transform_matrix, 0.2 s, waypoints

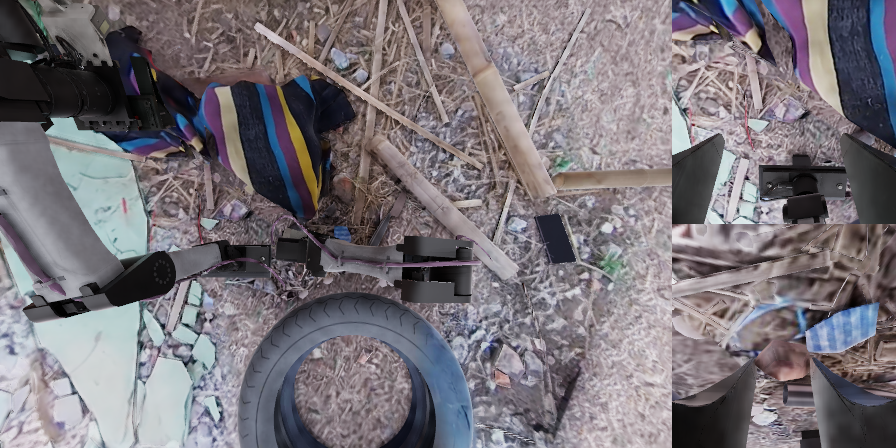R 20 16 78, 2 8 -100, 96 -27 0, 40. L 277 350 408, 49 1 -87, 1 -100 -1, 87. Camera 53 3 854, 7 -1 -100, 0 -100 1
right matrix: 0.273 0.962 0.023 0.020 0.959 -0.274 0.077 0.016 0.080 0.001 -0.997 0.078; gripper: 0.040
left matrix: 0.872 0.008 0.489 0.277 0.002 -1.000 0.014 0.350 0.489 -0.011 -0.872 0.408; gripper: 0.087

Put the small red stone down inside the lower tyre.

right matrix: 0.231 0.973 0.011 0.005 0.969 -0.231 0.091 0.013 0.091 -0.011 -0.996 0.115; gripper: 0.021
left matrix: 0.872 0.009 0.490 0.277 0.002 -1.000 0.014 0.350 0.490 -0.011 -0.872 0.408
